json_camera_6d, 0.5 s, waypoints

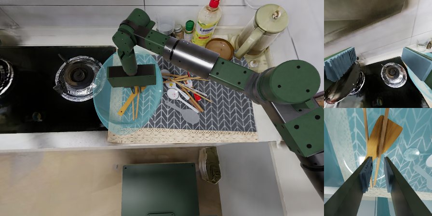R -102 -74 655, -3 29 96, 100 -7 6, 21. L -374 -138 304, -6 -79 61, 94 16 31, 86. Camera 682, 3 -29 -96
{"right": {"position": [-0.102, -0.074, 0.655], "rotation": [-0.085, -0.954, 0.289, 0.996, -0.072, 0.056], "gripper": 0.021}, "left": {"position": [-0.374, -0.138, 0.304], "rotation": [0.340, -0.594, -0.729, 0.938, 0.163, 0.305], "gripper": 0.086}}

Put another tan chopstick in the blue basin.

{"right": {"position": [0.005, -0.112, 0.599], "rotation": [-0.654, -0.730, 0.199, 0.756, -0.619, 0.214], "gripper": 0.021}, "left": {"position": [-0.374, -0.139, 0.304], "rotation": [0.341, -0.593, -0.730, 0.938, 0.163, 0.305], "gripper": 0.086}}
